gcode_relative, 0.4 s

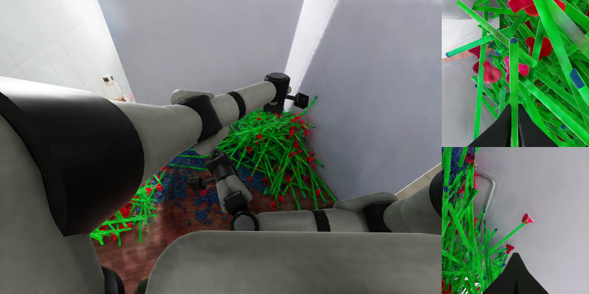R 464 78 160, 96 26 -13, 1 41 91, 0. L 666 -145 186, 45 -20 -87, -84 22 -49, 5. Base. Camera 61 59 594, 70 0 -72, 1 -100 0

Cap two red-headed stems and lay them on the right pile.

T1 G91 G1 X2.4 Y-2.3 Z-6.7 A-0.6 B3.7 C-1.5 S12.8
T2 G91 G1 X0.6 Y0.4 Z-0.3 A-0.1 B-0.1 C0.4 S16.3
